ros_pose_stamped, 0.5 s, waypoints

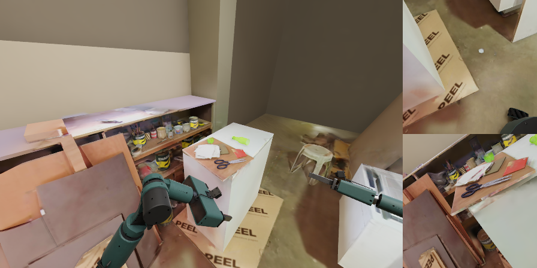R 567 -449 158, 75 66 -9, 53 -67 -53, 86. L 476 -67 104, 28 -67 -69, -93 -38 0, 86. Base. Camera 152 -1 555, 89 0 -45, 0 -100 -1
right_pose: {position: {x: 0.5670, y: -0.4485, z: 0.1580}, orientation: {x: -0.735, y: -0.062, z: -0.542, w: 0.404}}
right_gripper: {position: 0.0860}
left_pose: {position: {x: 0.4764, y: -0.0674, z: 0.1043}, orientation: {x: 0.761, y: -0.514, z: 0.330, w: 0.220}}
left_gripper: {position: 0.0860}
base: {forward: 0.0000, left: 0.0000, turn_left: 0.000}

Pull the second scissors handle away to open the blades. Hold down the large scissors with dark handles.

right_pose: {position: {x: 0.5669, y: -0.4487, z: 0.1580}, orientation: {x: -0.735, y: -0.062, z: -0.542, w: 0.404}}
left_pose: {position: {x: 0.4764, y: -0.0674, z: 0.1044}, orientation: {x: 0.760, y: -0.514, z: 0.330, w: 0.220}}
base: {forward: 0.0252, left: 0.0010, turn_left: 0.018}
